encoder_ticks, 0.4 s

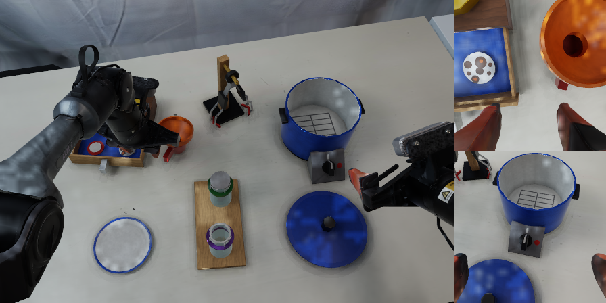R joints 4 45 -22 9 24 -10, 236 -266 196, 76 11 -65, 14 -99 -1, 99. L joints -15 126 -96 -3 58 2, 425 111 79, 14 -7 -99, -40 -92 1, 43. Camera -9 39 743, 50 -11 -86, -21 -98 0
2097,2555,1793,2154,2327,1932,99,1875,3480,954,2015,2707,2069,43

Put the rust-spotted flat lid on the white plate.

2097,2555,1793,2154,2327,1932,100,1923,3530,917,2023,2685,2056,43
